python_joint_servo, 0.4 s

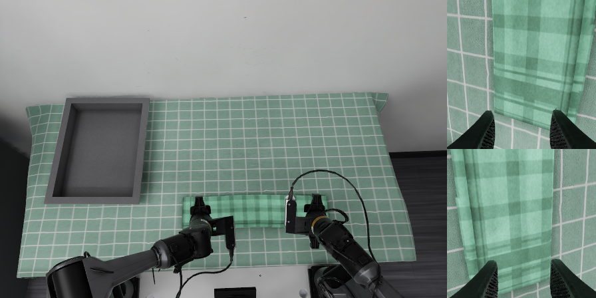R joints 29 52 -25 -18 46 -47, 178 -251 111, 41 -3 -91, 91 -7 42, 35. L joints -68 88 -52 28 51 5, 187 55 111, 42 0 -91, -91 -2 -42, 35. Camera 13 3 1046, 38 -2 -93, -5 -100 0
right.servo_j([0.508, 0.914, -0.431, -0.310, 0.798, -0.826])
right.gripper.move(0.035)
left.servo_j([-1.182, 1.536, -0.905, 0.484, 0.896, 0.080])
left.gripper.move(0.035)

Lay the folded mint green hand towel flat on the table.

right.servo_j([0.764, 1.191, -0.651, -0.282, 0.921, -0.339])
left.servo_j([-0.986, 1.312, -0.798, 0.365, 0.917, 0.102])
